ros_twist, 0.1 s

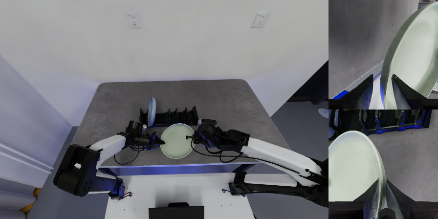R 212 -96 183, 57 30 -77, 4 -94 -34, 6. L 209 73 112, 1 -89 -46, 5 -46 88, 25. Camera -114 59 799, 64 -1 -77, -3 -100 -2

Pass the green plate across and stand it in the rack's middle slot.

right_twist: {linear: {x: 0.000, y: 0.000, z: 0.000}, angular: {x: 0.00, y: 0.00, z: 0.00}}
right_gripper: {position: 0.000}
left_twist: {linear: {x: -0.009, y: 0.048, z: 0.025}, angular: {x: 0.00, y: 0.00, z: 0.00}}
left_gripper: {position: 0.026}
